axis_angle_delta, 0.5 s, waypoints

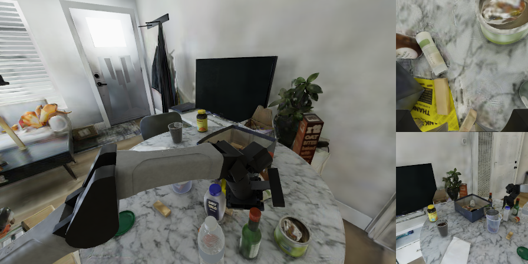R 547 -216 75, 42 -10 -90, -83 -44 -34, 38. Camera 224 -354 511, 67 59 -45, 64 -77 -5

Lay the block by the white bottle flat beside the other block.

position: -0.5 1.4 -2.9; rotation: 0.97 0.23 -0.09 7.6
